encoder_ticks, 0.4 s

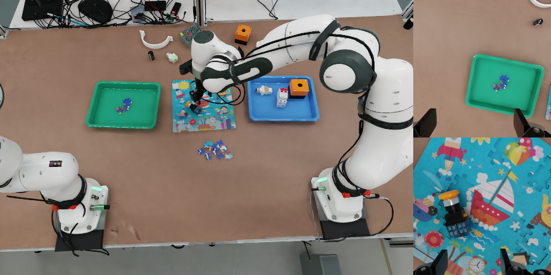R joints 30 37 25 -98 -16 131 25, 402 7 102, -4 2 -100, 59 -81 -4, 64. L joints 3 -3 -9 -91 2 87 -12, 530 491 506, 0 4 -100, 10 -99 -4, 90. Camera -233 9 1076, 41 0 -91, -4 -100 -1
2384,2466,2337,937,1864,3536,2337,64,2079,2009,1951,1018,2076,3040,1917,90

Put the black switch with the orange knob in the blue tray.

2426,2536,2347,1059,1810,3474,2201,64,2079,2009,1951,1018,2076,3040,1917,90
